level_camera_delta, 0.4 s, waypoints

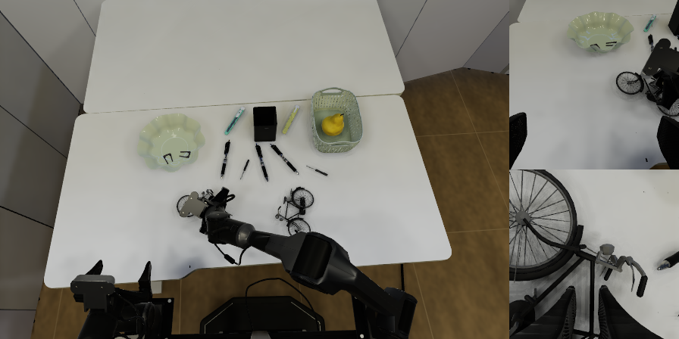R -141 934 310, -22 81 54, 49 -39 78, 15. L -298 730 95, -2 54 84, 100 6 -1, 100. Camera 960, -1 91 42, 100 1 0

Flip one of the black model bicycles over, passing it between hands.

R501501503500499501499
